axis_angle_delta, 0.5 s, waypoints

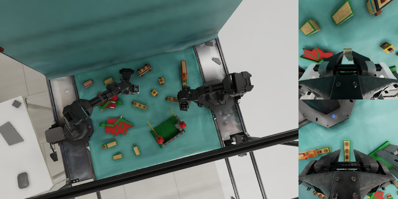R 9 -262 69, -11 -24 -97, -92 39 1, 49. L 160 90 59, 0 1 -100, -25 -97 -1, 30. Camera -94 22 1495, 12 -4 -99, -24 -97 1

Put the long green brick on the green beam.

right position: 0.0 0.0 0.0; gripper: 5.0
left position: -13.2 4.8 3.9; rotation: 0.00 0.00 -1.00 41.1; gripper: 0.0
